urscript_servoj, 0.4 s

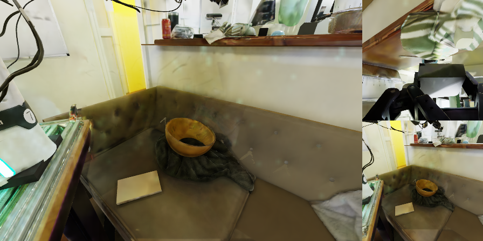R joints 28 31 4 -70 -51 133 69, 784 356 769, 77 -16 -61, 20 98 0, 59. Camera 285 -410 609, 29 83 -48, 94 -34 -2
servoj([0.4928, 0.5441, 0.0745, -1.2231, -0.8923, 2.3198, 1.2085])
rq_move(84)

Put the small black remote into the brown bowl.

servoj([0.4656, 0.3881, 0.0957, -1.4379, -0.8487, 2.3379, 1.1878])
rq_move(201)
